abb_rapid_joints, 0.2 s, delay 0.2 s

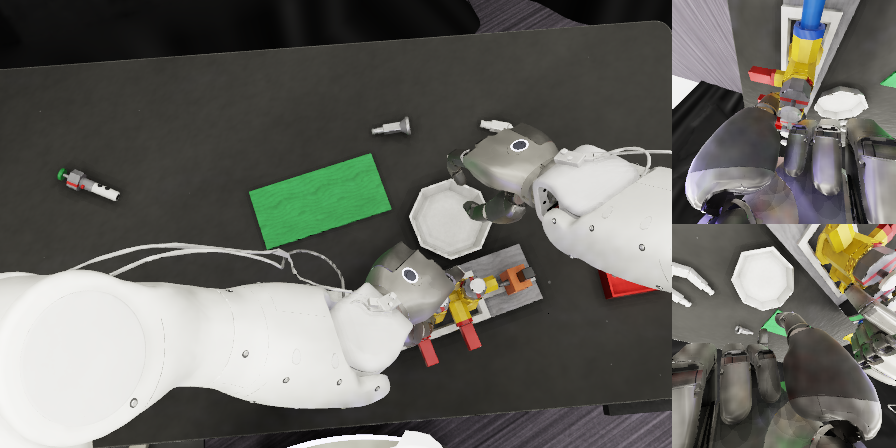R joints 126 -25 -82 96 -51 -28 4, 477 -191 129, -3 17 -98, -99 -15 0, 24, tips -48 -82 198, -45 -111 196, -28 -76 99, -8 -78 92, 10 -84 81. L joints 108 2 -46 102 -61 -23 -33, 334 -131 112, -6 -20 -98, 88 -48 4, 29, tips -44 81 199, -43 122 200, -19 77 101, 2 79 94, 19 86 84. Camera 241 7 956, 25 -2 -97, -10 -100 0
T_ROB_R: MoveAbsJ [126.3,-24.5,-82.0,96.3,-50.7,-28.2,4.3], vmax, fine, tool0;
T_ROB_R: g_MoveTo 23.6;
T_ROB_R: Set_thumb [-48.2,-81.7,197.9];
T_ROB_R: Set_index [-45.0,-111.1,195.8];
T_ROB_R: Set_middle [-27.8,-76.2,99.2];
T_ROB_R: Set_ring [-7.8,-78.0,92.4];
T_ROB_R: Set_little [10.2,-84.1,81.3];
T_ROB_L: MoveAbsJ [108.3,1.8,-46.1,102.2,-60.5,-22.7,-32.6], vmax, fine, tool0;
T_ROB_L: g_MoveTo 28.7;
T_ROB_L: Set_thumb [-43.5,81.3,198.6];
T_ROB_L: Set_index [-43.3,121.6,200.2];
T_ROB_L: Set_middle [-18.6,77.5,101.1];
T_ROB_L: Set_ring [1.5,79.4,94.4];
T_ROB_L: Set_little [19.5,85.8,83.7];

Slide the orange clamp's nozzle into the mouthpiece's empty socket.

T_ROB_R: g_MoveTo 26.1;
T_ROB_R: Set_thumb [-47.9,-82.3,197.6];
T_ROB_R: Set_index [-44.8,-110.6,195.6];
T_ROB_L: MoveAbsJ [107.9,1.9,-46.4,102.3,-60.8,-23.2,-32.7], vmax, fine, tool0;
T_ROB_L: g_MoveTo 0.0;
T_ROB_L: Set_thumb [-43.8,80.6,198.9];
T_ROB_L: Set_index [-43.1,121.0,200.0];
